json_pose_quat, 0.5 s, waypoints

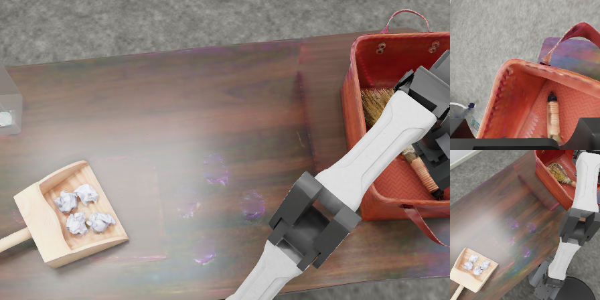R 129 -514 173, -46 -47 -75, -3 85 -52, 43. Camera -55 8 1050, 36 -16 -92, -41 -91 0
{"arm": {"position": [0.129, -0.514, 0.173], "rotation": [0.232, -0.050, -0.934, 0.265], "gripper": 0.043}}

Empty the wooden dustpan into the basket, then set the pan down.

{"arm": {"position": [0.161, -0.452, 0.251], "rotation": [0.123, 0.090, -0.909, 0.388]}}
